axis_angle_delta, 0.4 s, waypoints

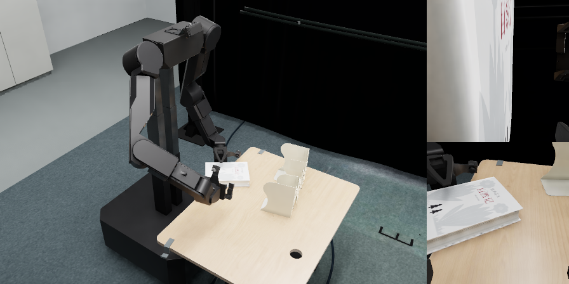R 454 -142 154, -15 94 -32, 98 17 3, 97. L 306 69 37, 59 -79 -14, 7 -12 99, 83. Base. Camera 1178 -1234 1259, -48 67 -56, 82 58 0

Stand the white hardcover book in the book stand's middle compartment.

right position: -0.1 -0.1 -0.1; rotation: -0.99 0.00 -0.16 0.3; gripper: 9.8
left position: -0.3 -0.1 -0.3; rotation: -0.12 0.99 -0.02 0.8; gripper: 0.2
base: 0.0 0.0 0.0
